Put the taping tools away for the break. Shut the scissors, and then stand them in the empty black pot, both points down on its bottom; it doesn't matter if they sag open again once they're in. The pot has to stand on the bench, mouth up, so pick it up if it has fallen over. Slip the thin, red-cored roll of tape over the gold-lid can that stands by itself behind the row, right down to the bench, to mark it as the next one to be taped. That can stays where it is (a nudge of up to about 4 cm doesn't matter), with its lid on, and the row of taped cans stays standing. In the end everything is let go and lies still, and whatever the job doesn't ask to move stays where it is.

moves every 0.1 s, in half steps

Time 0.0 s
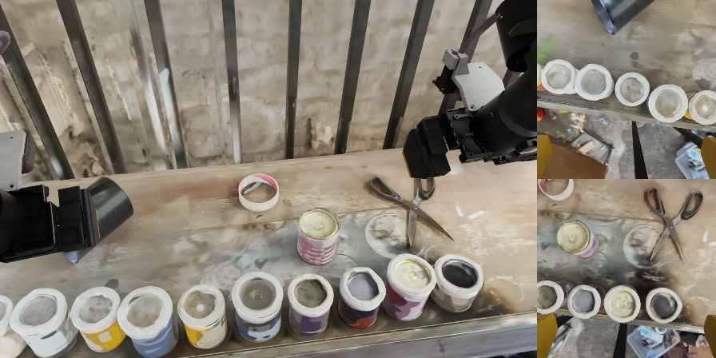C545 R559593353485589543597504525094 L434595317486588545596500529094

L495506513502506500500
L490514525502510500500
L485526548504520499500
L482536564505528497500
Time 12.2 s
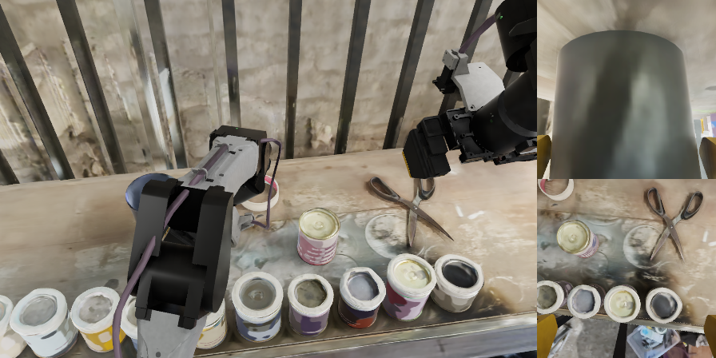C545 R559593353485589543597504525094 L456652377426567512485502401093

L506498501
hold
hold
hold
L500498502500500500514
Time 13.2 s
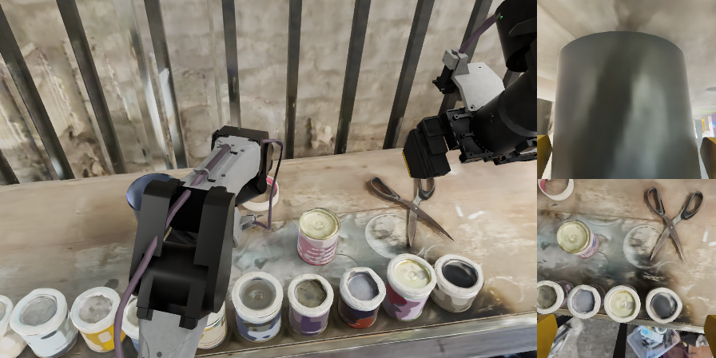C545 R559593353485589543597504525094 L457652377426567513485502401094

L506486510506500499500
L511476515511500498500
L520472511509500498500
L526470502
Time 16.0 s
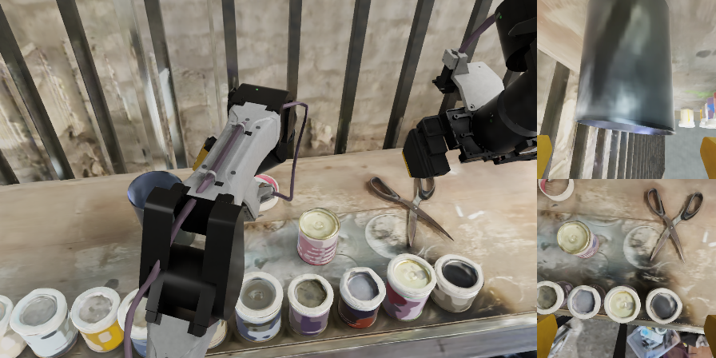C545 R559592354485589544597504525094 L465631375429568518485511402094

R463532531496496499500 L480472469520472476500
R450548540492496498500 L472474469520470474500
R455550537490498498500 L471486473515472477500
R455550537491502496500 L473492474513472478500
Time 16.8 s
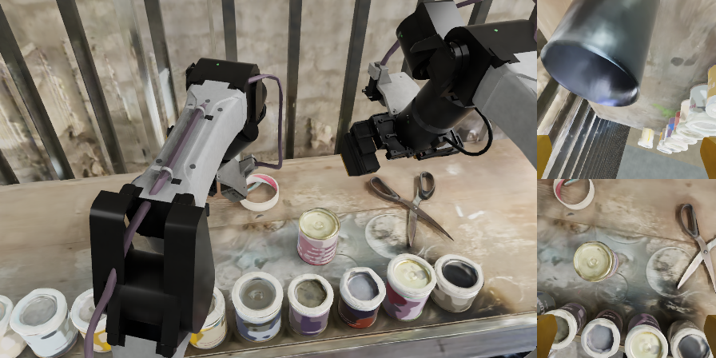C545 R542604367482590539594505532094 L459622367439578516512528405094

R448556542493500494500 L473490474515472479500
R448558540493500494500 L474492472513472478500
R448556542495500495500 L473494474513470476500
R445550543497500497500 L475496474513470476500
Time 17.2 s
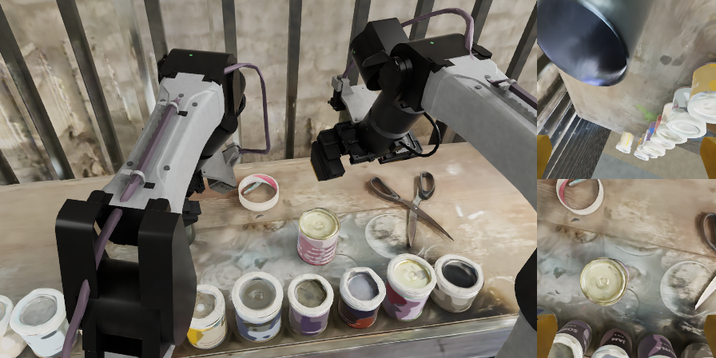C545 R532615374483592534594505535094 L454618361445583514529535411094

R445548543497500497500 L475496474513470476500
R443544547498500498500 L477496472513472476500
R442538549500500498500 L479496475513472478500
R442536551502500498500 L478494477515472479500
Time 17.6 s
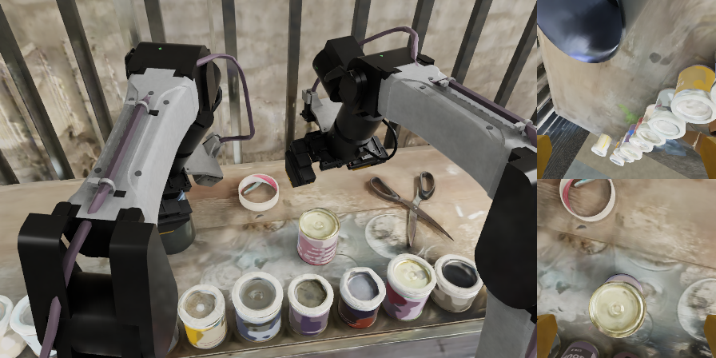C545 R523625381483594530593505537094 L451615356452586513544537418094

R440536550502498498500 L478496479515470479500
R440538550 L478496479515470477500
R438540548503498497500 L480496479515470477500
R438542548503498497500 L480496477515470477500
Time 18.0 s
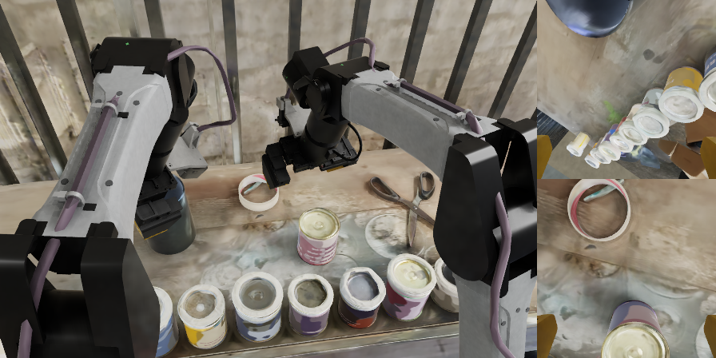C545 R513633388483594529592504539094 L447611351457589514558539429094

R440542548 L482496478515472477500
R440544548502498498500 L482496478515472477500
R440544548 L484496480515472477500
R441544546502498498500 L486498480515472479500
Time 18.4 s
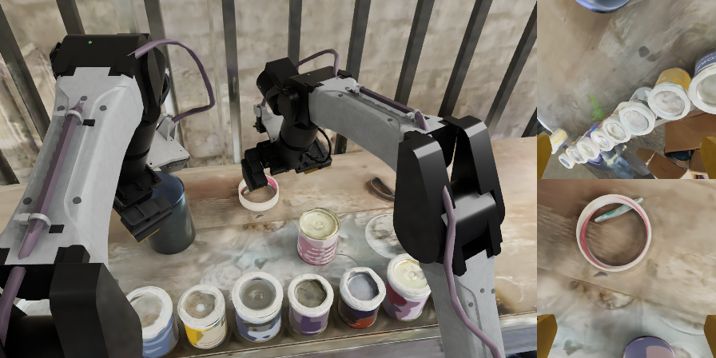C545 R504641395483595527591504542094 L444608345464592516571539441094

R443550545 L484496478518468475500
R445556543502498498500 L482492471520464474500
R463542531 L486496480515472479500
R477530522 L488494481515472477500
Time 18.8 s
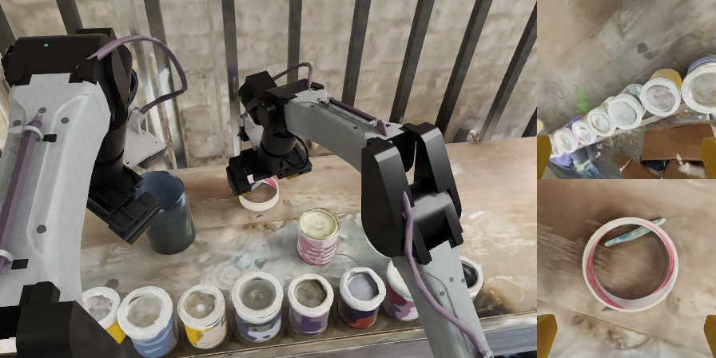C545 R498651399484595526590504543094 L441605340469593520582537457094

R484516517 L486494479518470473500
R484506517508500502500 L482492471521464472500
R487504513 L483484467523462470500
R490506506 L488484469525462471500
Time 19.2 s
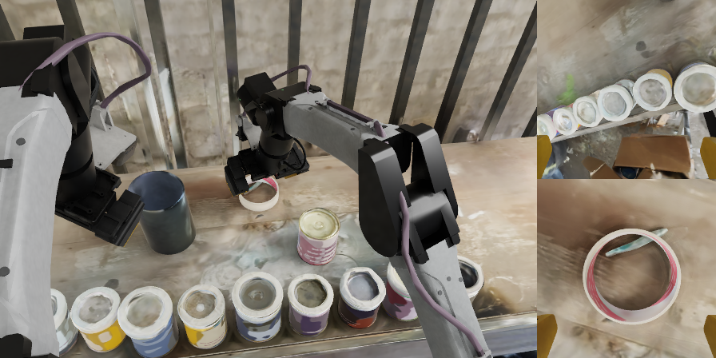C545 R496651401482594528590504543094 L438601332475593526592531476094

R493508503 L488488471525460469500
R493508503 L490490471523460468500
R493508503 L488490471523460468500
R494508501 L490490473523464470500
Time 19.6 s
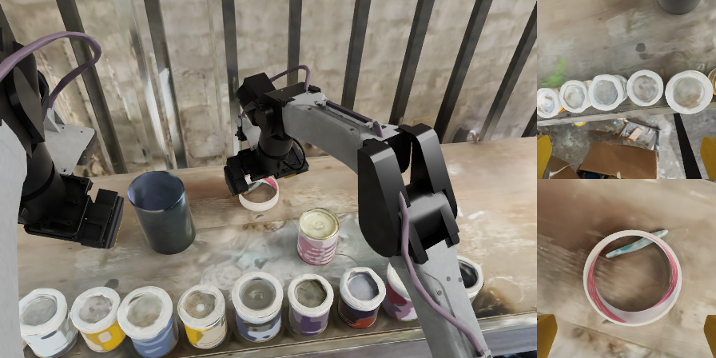C545 R496652401483594528590504543094 L436597324480592534598521500094

R496506501 L493492478523468472500
R497502503 L495496487518474475500
R499498504 L495500493513478478500
R499496504 L495504497511482480500
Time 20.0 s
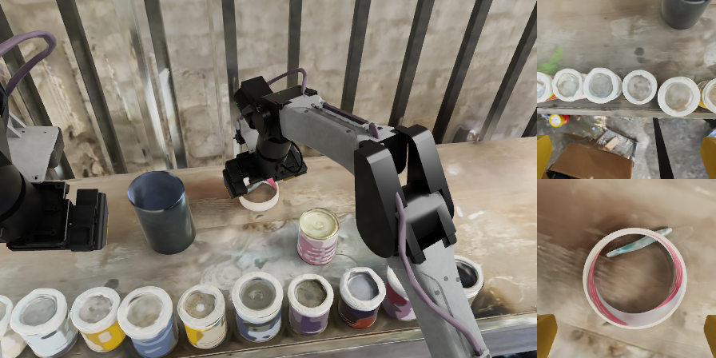C545 R496653401483595528590503543094 L435595319482590541598512516094

R499494504 L492506498510484482500
R500494502 L492504498510484484500
L494504501507488485500
L493504503507488487500
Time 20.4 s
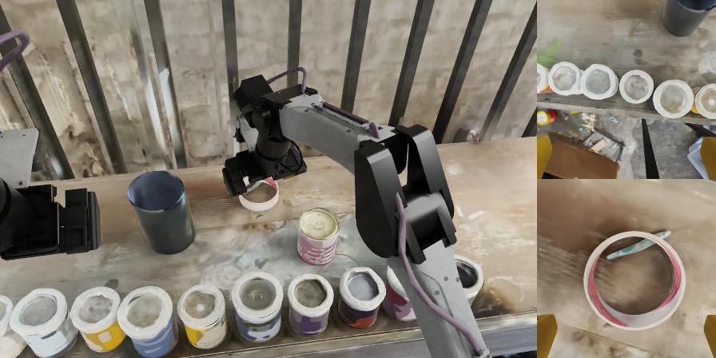C545 R496652402483594528590503543094 L435594317484588544597506524094

L492506500507488487500
L493508505505490489500
L494508509504494491500
L495510513502498492500
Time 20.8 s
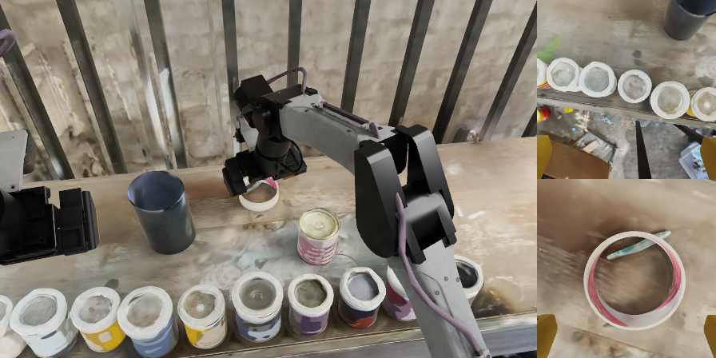C545 R496652402483594528590503543094 L435593315484588545596503529094

L493512513501500494500
L493512513
L493510513
L496510509
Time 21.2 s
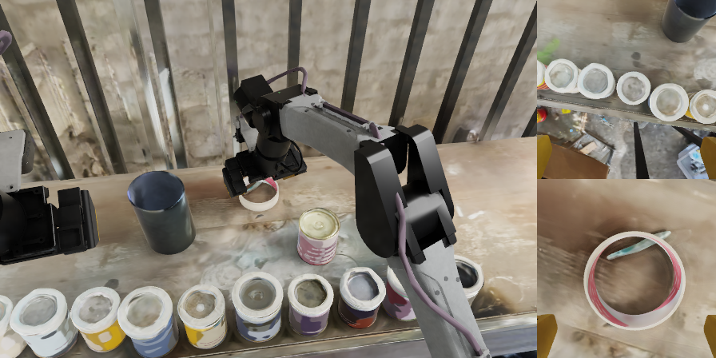C545 R496652402483594528590503543094 L434594316485587546596501529094

L496508509
L496510507
L497508505
L498504502
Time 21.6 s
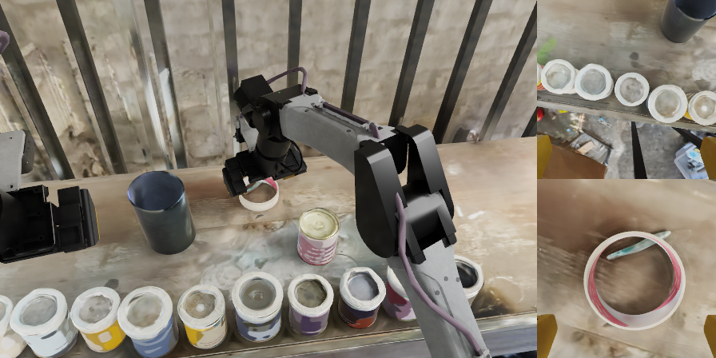C545 R496652402483594528590503543094 L434595317486588546596500529094

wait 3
R501504504
R504510509500502500500
R502522517
R501536523
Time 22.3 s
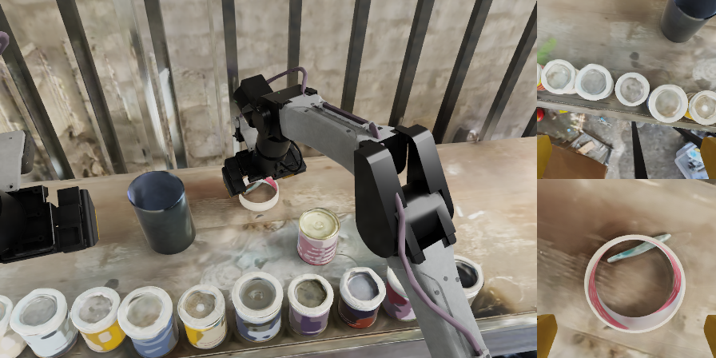C545 R495653403483594529590503543094 L434595317486588546596500529094

R500536518
R501540513
R501534515
R500532516
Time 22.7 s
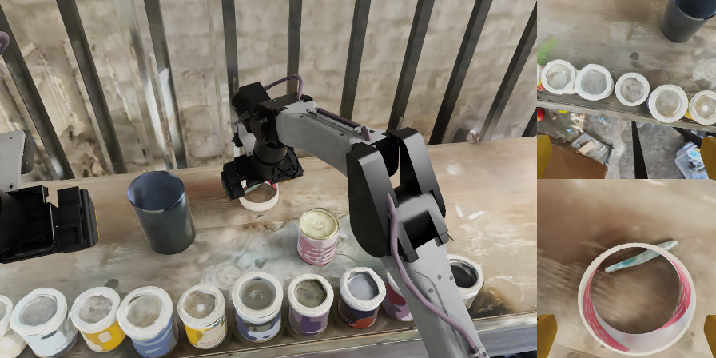C545 R494657404483594529590503543094 L434595317486588546596500529094

R503532515
R503530513
R503526513
R503524515
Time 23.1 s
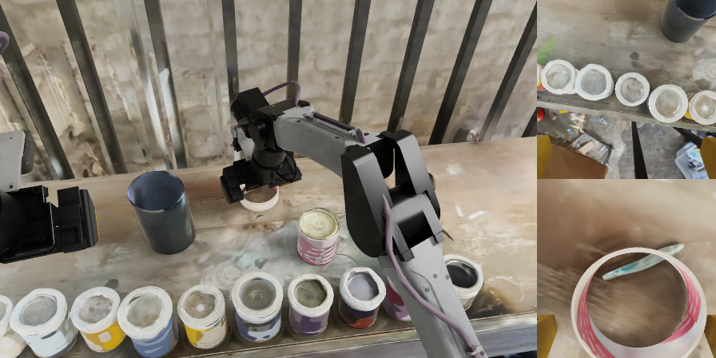C545 R494660405483594529590503543094 L434595317486588546596500529094

R503522513
R504520511
R506520511
R506516511
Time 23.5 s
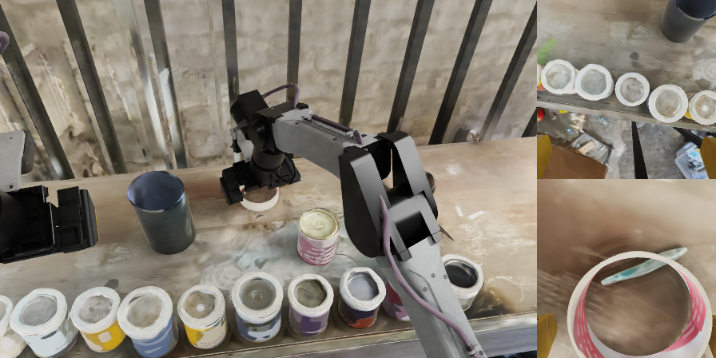C545 R493662405483594529590503543094 L434595317486588546596500529094

R506514510
R506512510
R506512510
R506512510
R507512508
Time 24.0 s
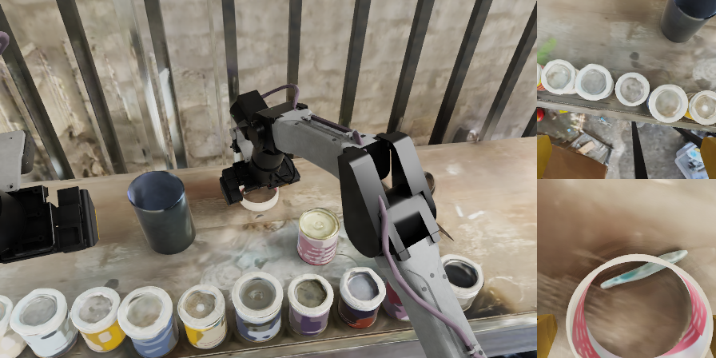C545 R493662406483594529590503543094 L434595317486588546596500529094

R507512508
R505506505
R502502502
hold
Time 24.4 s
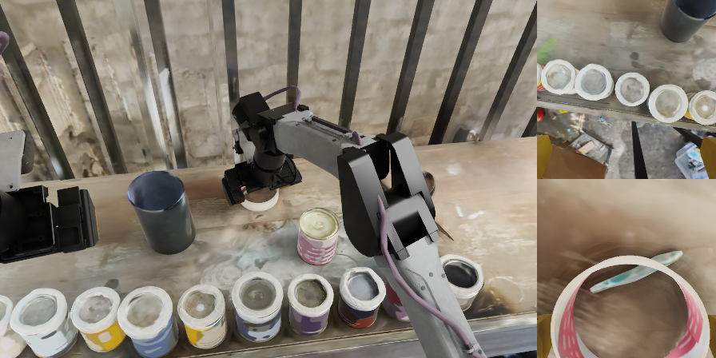C545 R494664407484594528591503542094 L434595317486588546596500529094

hold
hold
R498498500500500500460
R498498500500500500460
R498498500500500500460
